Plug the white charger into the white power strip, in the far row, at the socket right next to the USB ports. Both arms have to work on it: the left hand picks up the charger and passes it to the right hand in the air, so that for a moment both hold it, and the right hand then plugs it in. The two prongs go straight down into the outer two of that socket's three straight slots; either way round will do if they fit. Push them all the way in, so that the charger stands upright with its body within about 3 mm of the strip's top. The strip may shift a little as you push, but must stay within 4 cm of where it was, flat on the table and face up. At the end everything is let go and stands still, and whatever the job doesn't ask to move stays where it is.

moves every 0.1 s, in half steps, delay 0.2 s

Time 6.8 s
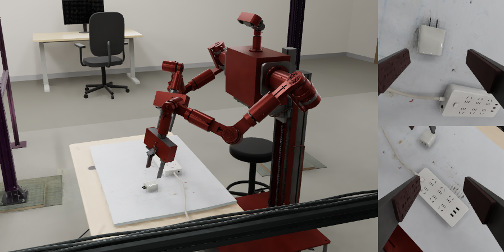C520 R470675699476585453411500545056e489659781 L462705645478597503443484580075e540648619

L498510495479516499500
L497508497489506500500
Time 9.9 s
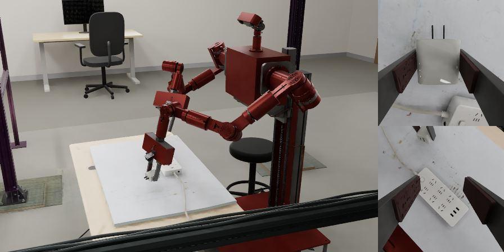C520 R470675699476585453411500545056e489659781 L460707650477597511429475566047e540649622

L509466539547458500490e528534470
L508468543546460502490
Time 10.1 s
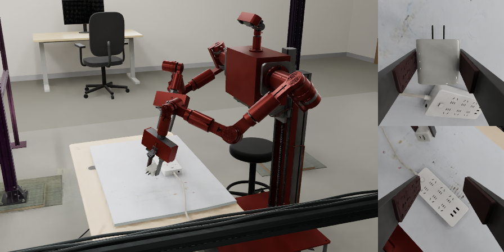C520 R470675699476585453411500545056e489659781 L461703653475594522421467552047e542651619

L508472548548460503490
L509478550549458501490
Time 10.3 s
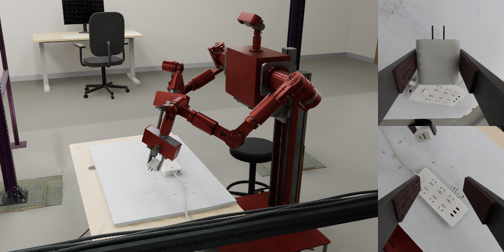C520 R470675699476585453411500545056e489659781 L462699658469589534415458532047e546656618

L507480550549458501490
L506482553549458501490e560560518
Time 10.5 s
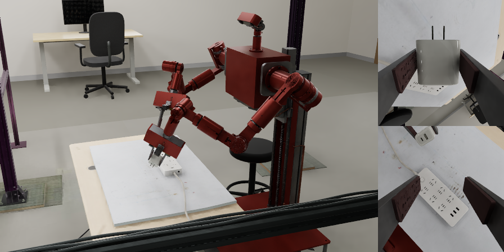C520 R470675699476585453411500545056e489659781 L463697663462581544412454509047e552663620

L507484556549458501490e565558522
L508488554547460500490
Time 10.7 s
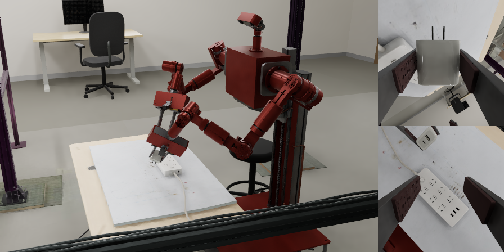C520 R470675699476585453411500545056e489659781 L463694669454572552412454485047e558670622

L509492552547460500490
L508492554549458501490
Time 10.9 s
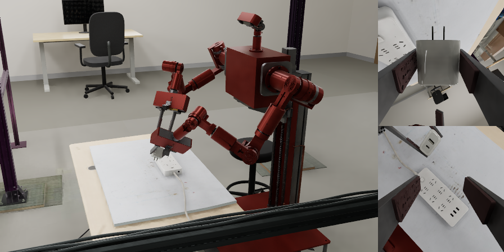C520 R470675699476585453411500545056e489659781 L464693675445562556416459464047e566676627

L508494554549458501490e589540571
L509494552549458501490e591530572
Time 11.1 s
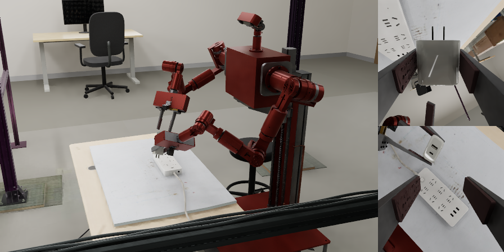C520 R470675699476585453411500545056e489659781 L464692681435551557424467444047e575682636

L510498548546458502490
L508500541540466502490
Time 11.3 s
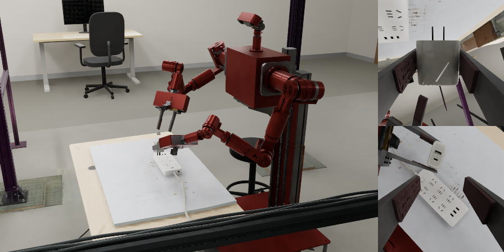C520 R470675699476585453411500545056e489659781 L465691687424538552438481423047e587685649

L506500530532474499490e555502541
L504500518520482499490e533502514
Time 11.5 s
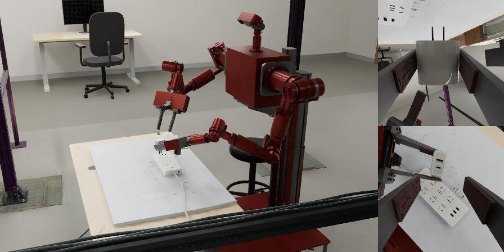C520 R470675699476585453411500545056e489659781 L466691692417530548448494415047e594686656

L504500512510490502490
L502502505506496500490
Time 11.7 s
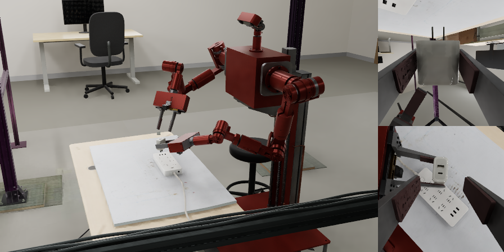C520 R470675699476585453411500545056e489659781 L466690693415527545452498412047e597686658

hold
hold
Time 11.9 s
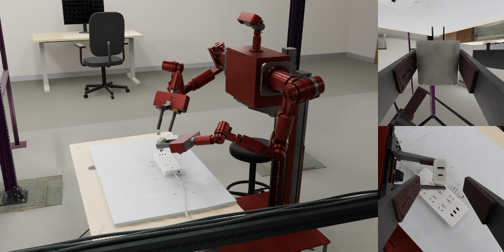C520 R470675699476585453411500545056e489659781 L466691693414527544454500411047e598686658

hold
hold
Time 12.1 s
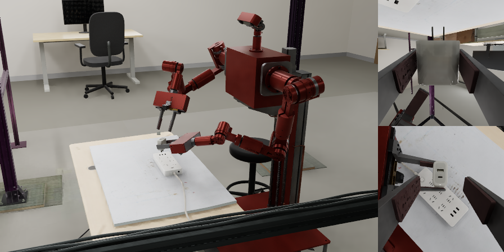C520 R470675699476585453411500545056e489659781 L466691693414527544454500411047e599686659

R498512493
R498522489
R494540481501502498500
R489556472501504498500e531526492
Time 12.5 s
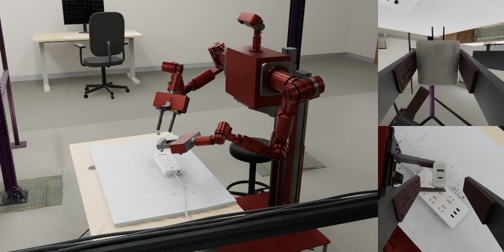C520 R470679697476585453411500546056e490661781 L466691693414527544454500411047e599686659

R489550477500502500492e531524492
R492538480500500500492
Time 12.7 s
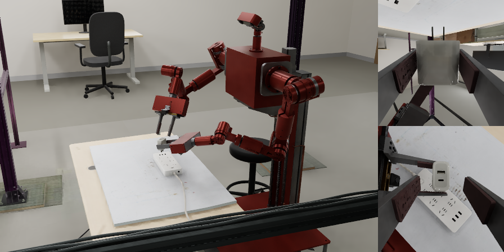C520 R469684695475585453412500547056e492663781 L466691693414527544454500411047e599686659

R495524485500500500493
R496514492500500500495
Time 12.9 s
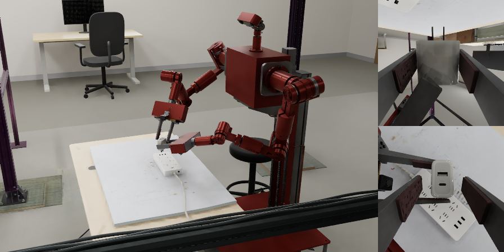C520 R467688693475585453412500547048e495665780 L466691693414527544454500411047e599686659

R499508497500500500460
R500502500500500500460
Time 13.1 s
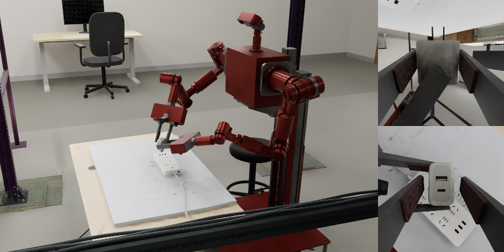C520 R467689692475585453412500547045e495665780 L466691693414527544454500411047e599686659

R500500500500500500472
R500500500500500500473
